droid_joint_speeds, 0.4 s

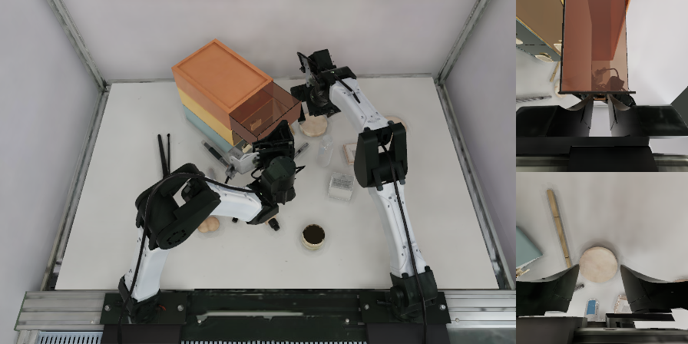R joints 17 152 142 -51 0 0, 565 -138 39, 45 13 -88, 28 -96 0, 85. L joints -55 120 61 57 -65 -89, 406 -30 186, 98 17 -1, 1 -1 100, 28. Camera -173 7 949, 51 3 -86, 0 -100 -3

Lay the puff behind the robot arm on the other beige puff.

[0.00, -0.02, -0.04, 0.03, 0.00, -0.01, 0.20, -0.22, 0.11, 0.17, -0.05, -0.15, 0.01, 0.85]
